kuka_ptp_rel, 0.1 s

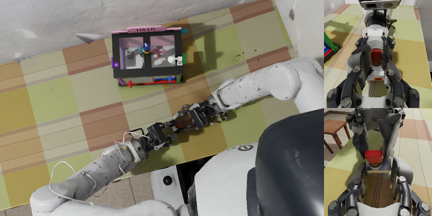R joints -9 -97 -78 -70 -11 -6 -65, 228 119 47, -25 95 -16, 97 26 1, 45. L joints 43 -29 20 -95 60 -2 49, 221 118 90, 26 -95 -15, -96 -26 -2, 18. Camera 209 171 1185, 8 -1 -100, -25 -97 -1

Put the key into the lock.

R: GRIP(0.0)
L: GRIP(32.4)
